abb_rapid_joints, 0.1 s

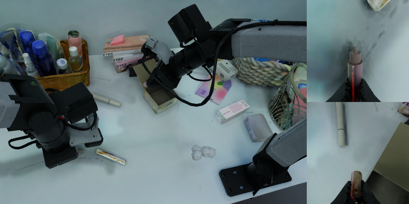R joints 31 89 59 -30 -20 -14, 288 -156 107, 22 53 -82, 79 -59 -18, 12. L joints -64 108 70 -49 1 14, 149 90 18, 0 -4 -100, -98 -21 1, 12. Camera -86 -8 574, 53 -24 -81, -23 -96 13
T_ROB_R: MoveAbsJ [31.1,88.8,59.0,-30.4,-20.4,-13.8], vmax, fine, tool0;
T_ROB_R: g_MoveTo 11.9;
T_ROB_L: MoveAbsJ [-64.0,108.5,70.1,-48.9,0.8,13.6], vmax, fine, tool0;
T_ROB_L: g_MoveTo 12.0;

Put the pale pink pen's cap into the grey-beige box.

T_ROB_R: MoveAbsJ [29.5,87.8,57.1,-32.8,-16.6,-16.4], vmax, fine, tool0;
T_ROB_R: g_MoveTo 0.0;
T_ROB_L: MoveAbsJ [-64.8,109.3,71.8,-52.0,0.2,14.3], vmax, fine, tool0;
T_ROB_L: g_MoveTo 0.0;
